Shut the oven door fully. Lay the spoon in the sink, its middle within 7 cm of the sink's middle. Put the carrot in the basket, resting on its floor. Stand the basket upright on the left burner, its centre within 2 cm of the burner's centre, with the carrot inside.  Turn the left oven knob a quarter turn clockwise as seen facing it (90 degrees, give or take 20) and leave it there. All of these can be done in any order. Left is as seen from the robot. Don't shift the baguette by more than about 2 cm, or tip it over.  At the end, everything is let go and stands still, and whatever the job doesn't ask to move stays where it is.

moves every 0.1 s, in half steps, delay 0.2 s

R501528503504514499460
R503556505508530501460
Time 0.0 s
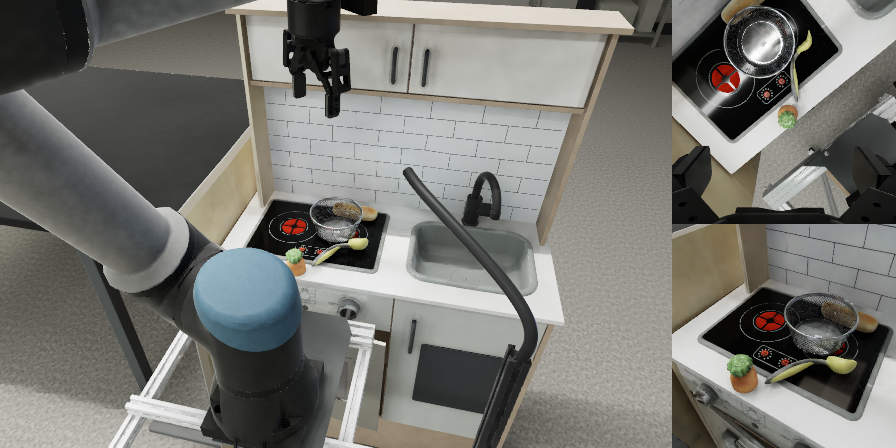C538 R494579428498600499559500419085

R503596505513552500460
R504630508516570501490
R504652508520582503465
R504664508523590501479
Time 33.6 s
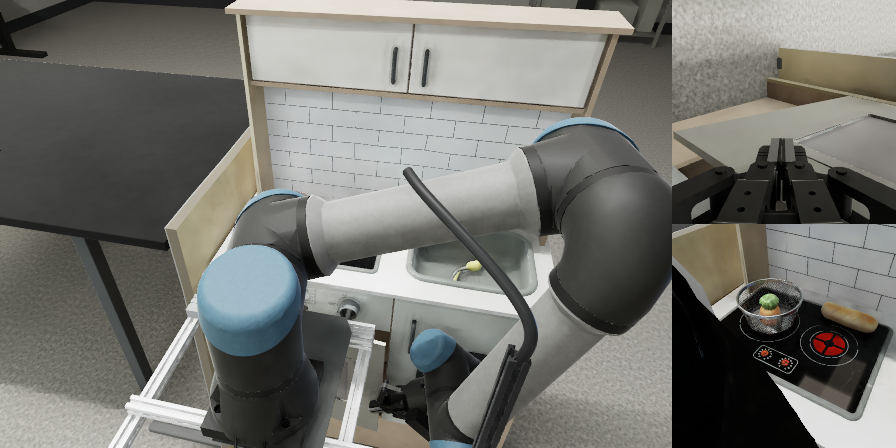C538 R522733393432568528433427515001

R505500548516516497499
R502498537511512498499
R499498527507508498499
R498498518
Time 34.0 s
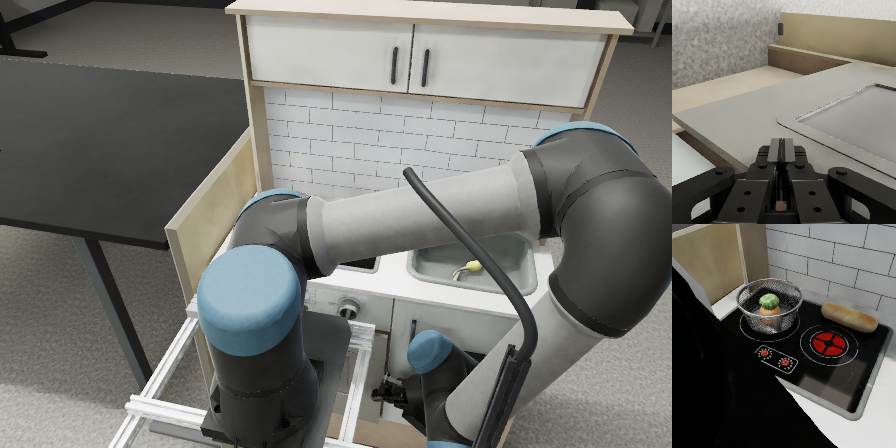C538 R524733399436567537433428515001

R496498511
R496498507
R494498504
R495498503
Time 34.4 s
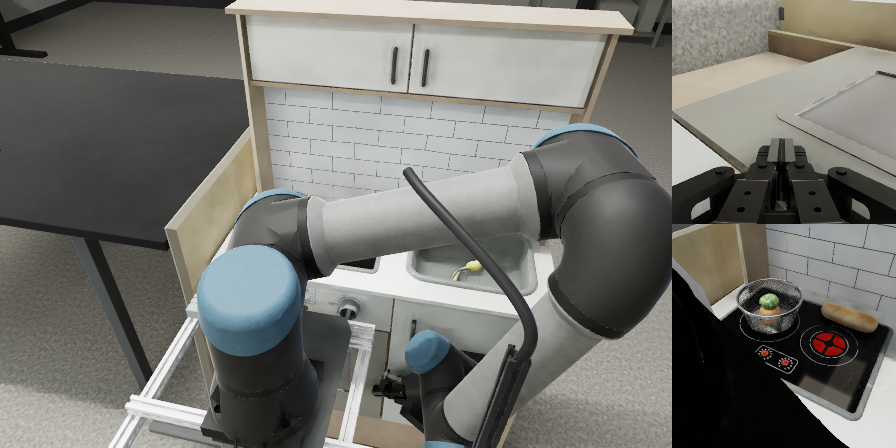C538 R524733401437567540433428515001

R495498503
R495498503
R495498503
R495498503
R495498503
R495498503
R495498503
R495498503
R498494476494490504540
R498488451485484506540
R502484433481478506540
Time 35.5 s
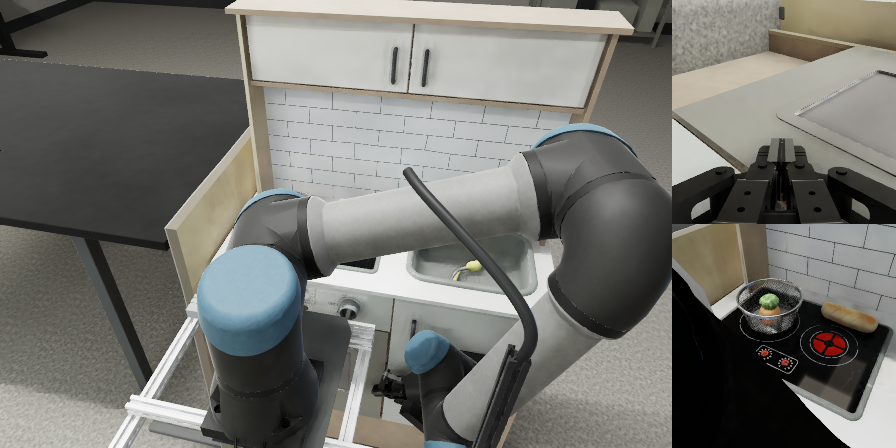C538 R524733401437567540433428516001

R506480420477474505540
R509484436482480502540
R509488455489486502540
R509492473494492500540
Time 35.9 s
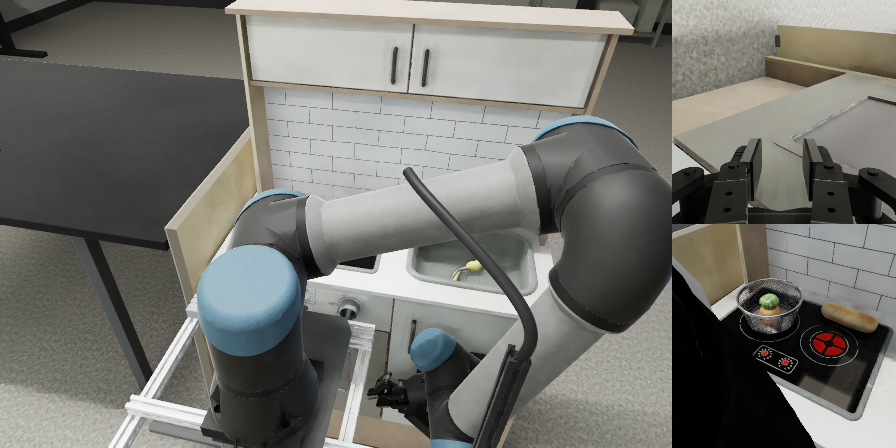C538 R523732393432568529434427515040

R509494486496496499540
R509496492498498499536
R508496494499498497523
R508498496500498500509
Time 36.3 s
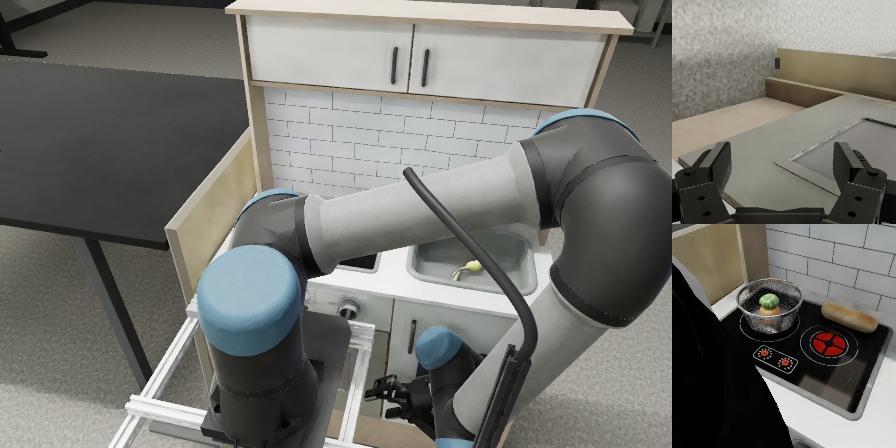C538 R523731390431568525433427515076

R505498497
hold
hold
hold
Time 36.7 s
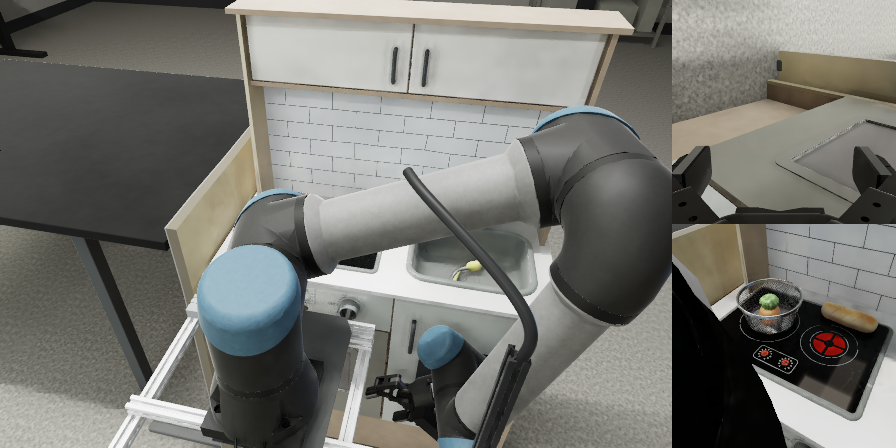C538 R524730390431568524433427515085

hold
hold
hold
hold
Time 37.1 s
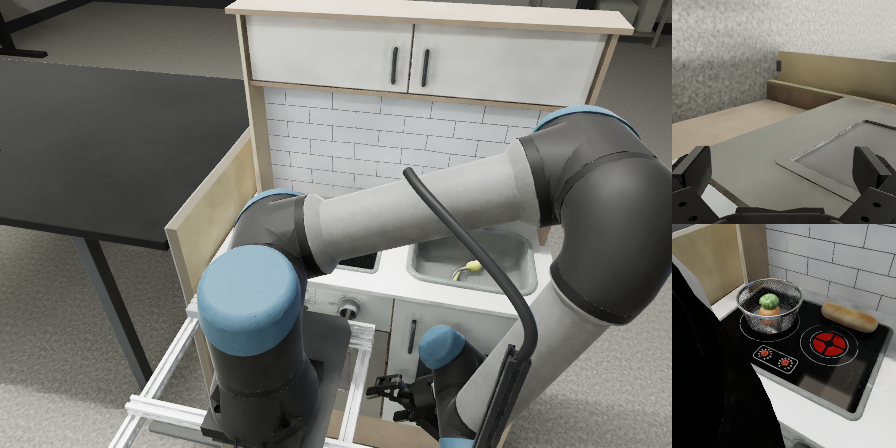C538 R524730390431568524433427514085

hold
hold
hold
hold
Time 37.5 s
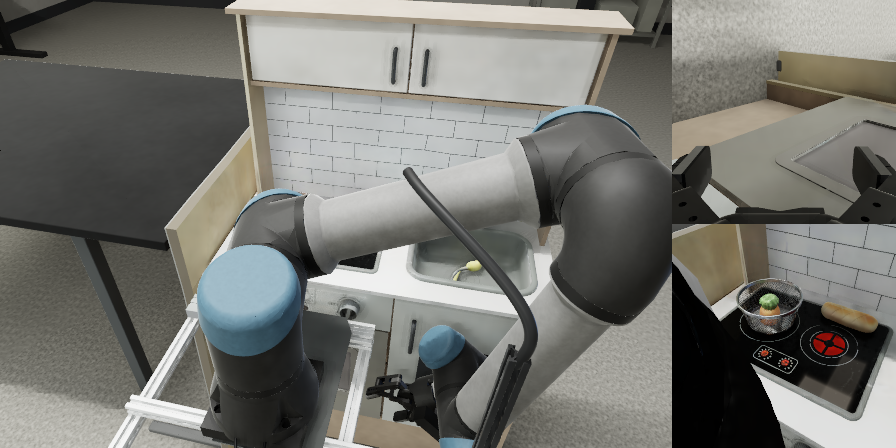C538 R524730390431568524433427514085

hold
hold
hold
hold
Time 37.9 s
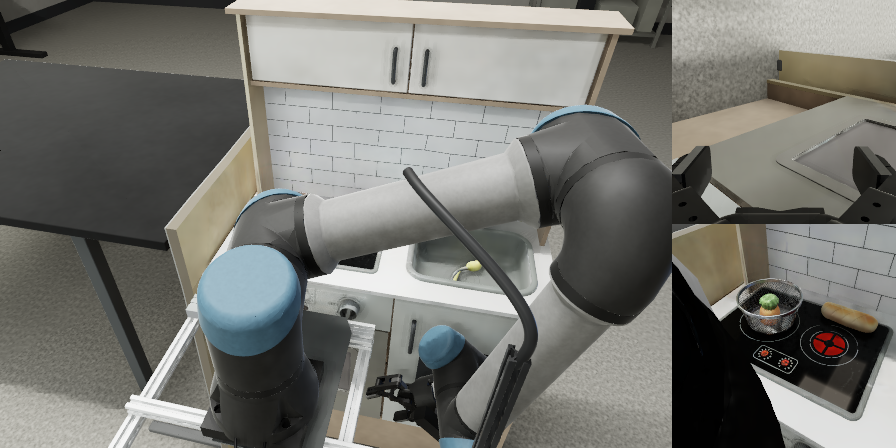C538 R524730390431568524433427514085

done
